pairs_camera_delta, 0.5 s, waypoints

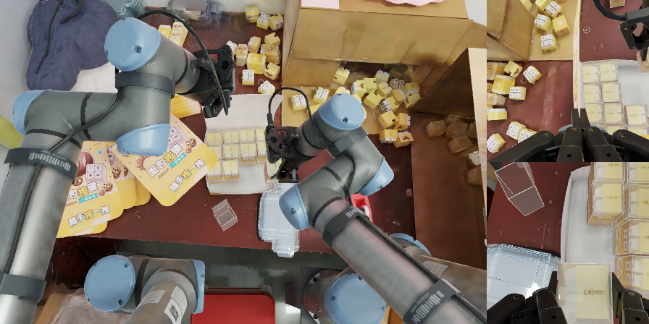R 84 18 857, -35 37 86, -10 -93 36, 45. L -41 -151 731, 40 6 92, 5 100 -8, 1. Camera 968, 1 -36 -93

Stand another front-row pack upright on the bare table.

R: position x=+25 y=-7 z=-17 rotation rx=+0.0 ry=-0.1 rz=+0.0 grip=-40 | L: position x=+0 y=+0 z=+0 grip=-1
